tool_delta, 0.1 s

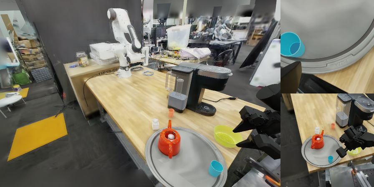R 359 372 286, -47 85 24, 46 0 89, 67. Camera 528, -2 50 87, 100 4 0

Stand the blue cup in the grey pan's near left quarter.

R488454539508493486501
